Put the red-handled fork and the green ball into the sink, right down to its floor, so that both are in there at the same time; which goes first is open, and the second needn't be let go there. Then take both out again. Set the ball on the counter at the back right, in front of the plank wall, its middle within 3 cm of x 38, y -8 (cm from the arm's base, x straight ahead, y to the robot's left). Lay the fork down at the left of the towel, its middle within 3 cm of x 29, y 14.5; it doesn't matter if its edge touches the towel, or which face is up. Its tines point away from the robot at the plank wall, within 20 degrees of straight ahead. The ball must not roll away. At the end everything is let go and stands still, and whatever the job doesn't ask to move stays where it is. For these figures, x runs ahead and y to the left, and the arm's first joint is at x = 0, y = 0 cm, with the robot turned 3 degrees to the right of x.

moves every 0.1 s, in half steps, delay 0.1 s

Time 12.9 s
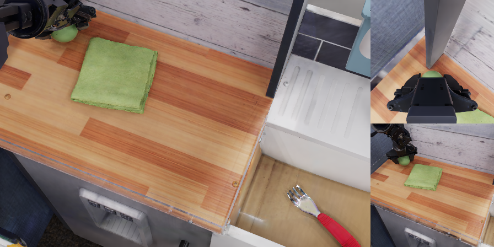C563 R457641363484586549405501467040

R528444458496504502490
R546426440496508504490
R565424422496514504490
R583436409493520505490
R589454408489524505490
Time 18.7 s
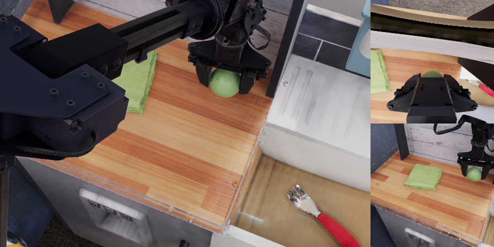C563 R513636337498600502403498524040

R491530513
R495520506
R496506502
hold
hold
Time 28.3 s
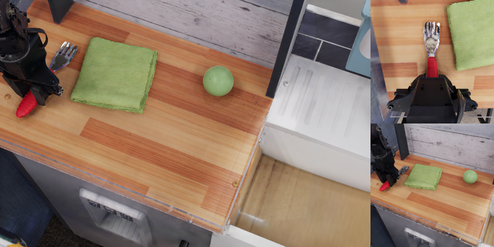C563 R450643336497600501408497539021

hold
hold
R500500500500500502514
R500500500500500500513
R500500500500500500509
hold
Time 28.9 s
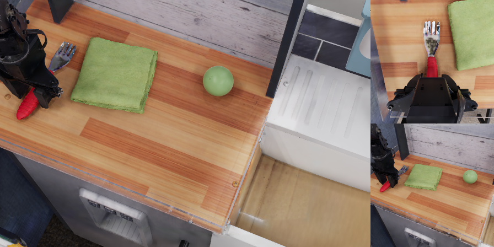C563 R450644336498600500408498538033

hold
hold
R504478502
R506458503
R506438499498502500518
R505418507502502500518
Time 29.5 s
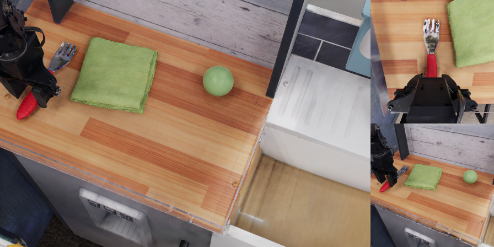C563 R450640335498600498408499538037

R503424506504500500510
R506436505
R504454502
R502466502
R502480500
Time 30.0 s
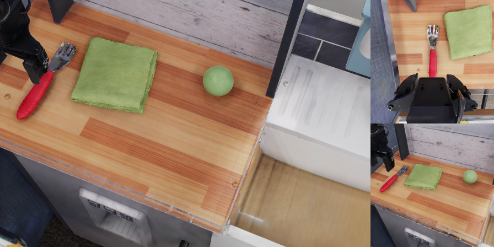C563 R449626336498600499408498538050

R504490500
R502494498
R502494498
R504494498
R502494498
R502496498
hold
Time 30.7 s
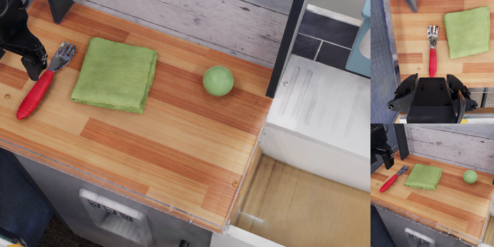C563 R449625336498600499407498538050

hold
hold
hold
hold
hold
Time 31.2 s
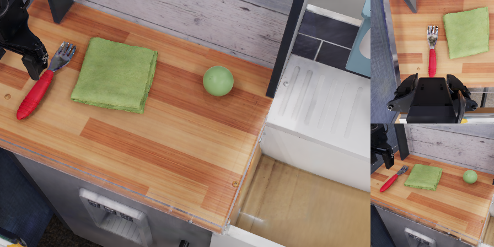C563 R450625336497600499407498538050

hold
hold
hold
hold
hold
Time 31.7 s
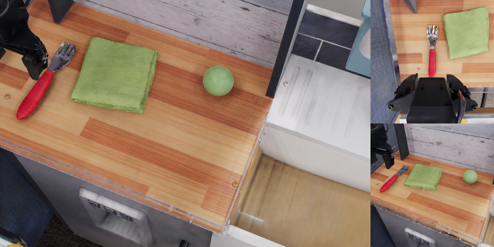C563 R450625336497600500407498538050

hold
hold
hold
hold
hold
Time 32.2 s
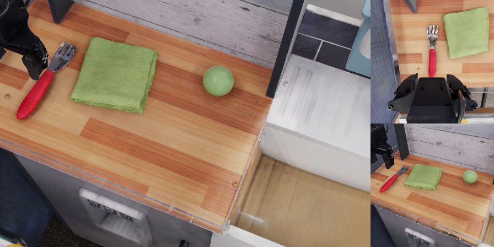C563 R450625336497600500407498538050

done
